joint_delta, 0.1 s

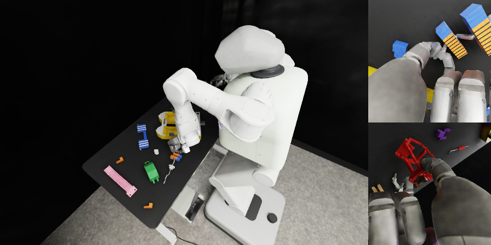R joints 118 -60 -86 84 -18 -32 17, 401 -456 83, 26 46 -85, -66 72 19, 30, tips -46 -77 197, -45 -117 199, -24 -79 96, -4 -83 91, 16 -88 80. L joints 112 2 -85 108 -29 -44 -33, 315 190 25, -17 19 -97, 97 23 -12, 11, tips -40 84 193, -41 103 193, -25 76 100, -5 79 94, 14 83 85. Camera -22 656 935, 36 -57 -74, -84 -54 0

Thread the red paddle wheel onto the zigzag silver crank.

R500500500500500500500485t500500500i500500500r500500500l500500500 L508499501508500501500489
